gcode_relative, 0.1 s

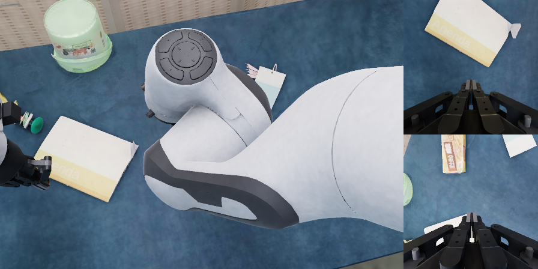R 508 -13 194, 33 8 -94, -79 -53 -32, 1. L 437 238 164, 3 -21 -98, -8 -97 21, 1. Camera 119 3 859, 45 -10 -89, -21 -98 0

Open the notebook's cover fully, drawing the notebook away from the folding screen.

T1 G91 G1 X7.4 Y10.9 Z-7.6 A-0.2 B-0.9 C1.5 S0.1
T2 G91 G1 X3.1 Y-0.2 Z-7.5 A-0.6 B0.8 C4.0 S0.4
